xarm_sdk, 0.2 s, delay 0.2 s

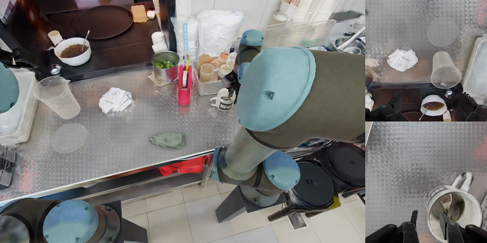R 388 -338 100, -1 0 -100, 95 33 -1, 36. L 376 367 431, 49 -1 -87, 2 100 -1, 88. Camera -123 32 808, 52 -13 -84, -24 -97 0
right.set_servo_cartesian([387.6, -338.0, 100.5, -179.6, -0.1, 109.0])
right.set_gripper_position(349)
left.set_servo_cartesian([375.7, 366.7, 431.0, -179.6, 29.3, 179.0])
left.set_gripper_position(850)

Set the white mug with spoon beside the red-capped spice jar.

right.set_servo_cartesian([387.5, -337.9, 83.0, -179.5, -0.1, 109.0])
right.set_gripper_position(351)
